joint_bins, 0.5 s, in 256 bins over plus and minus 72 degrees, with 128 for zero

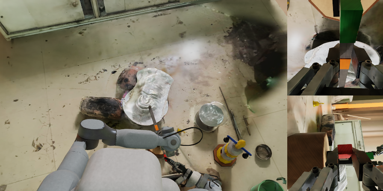R joints -69 56 -9 46 -96 24 76, 277 -171 122, 53 85 0, 0 0 100, 20. L joints 10 -92 67 -79 62 19 87, 417 -114 178, 42 14 -90, -32 95 0, 16. Camera -7 -37 1476, 45 1 -89, 5 -100 2

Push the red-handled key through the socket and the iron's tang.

128 128 128 128 128 128 128 0 119 128 136 123 121 136 128 0
